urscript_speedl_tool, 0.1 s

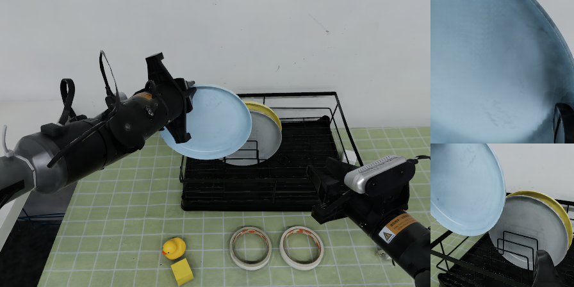R 155 413 307, -45 18 87, 89 8 45, 30. L -66 339 437, 33 36 87, -24 -86 45, 4. Camera 669, -4 74 67, 100 5 0

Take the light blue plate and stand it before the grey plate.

speedl(in_tool([0.000, 0.000, 0.000, 0.00, 0.00, 0.00]), a=5) # right
rq_move(177) # right
speedl(in_tool([-0.129, -0.035, 0.129, -0.19, -0.08, 0.10]), a=5) # left
rq_move(255) # left
